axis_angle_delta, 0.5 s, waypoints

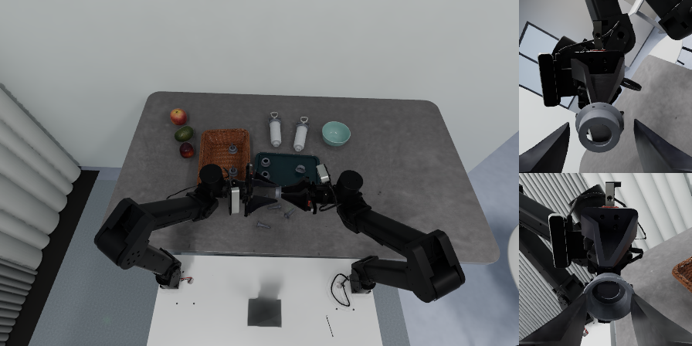R 202 -47 239, 2 100 0, 86 -1 -51, 31. L 202 -18 239, -9 -100 1, -50 3 -86, 47. Camera -185 22 953, 54 0 -84, 2 -100 1

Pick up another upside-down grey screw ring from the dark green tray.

right position: 0.1 0.0 0.0; gripper: 0.0
left position: 0.4 -0.1 0.1; rotation: -0.32 -0.06 0.95 0.4; gripper: 0.0
